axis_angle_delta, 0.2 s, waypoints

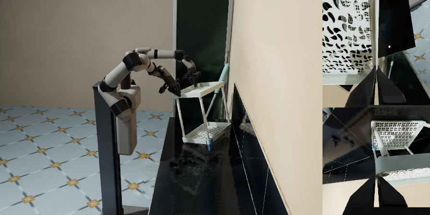R 343 99 320, 61 -20 -77, 42 90 9, 5. L 427 373 305, 22 -1 -97, -88 43 -21, 3. Base. Camera 506 -1780 925, -14 93 -34, 99 15 0

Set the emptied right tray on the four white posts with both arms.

right position: 0.1 -0.2 -0.8; rotation: -0.14 0.92 -0.37 0.7; gripper: 0.0
left position: 0.1 -0.1 -0.3; rotation: -0.46 0.74 0.49 0.2; gripper: 0.0
base: 0.0 0.0 0.0
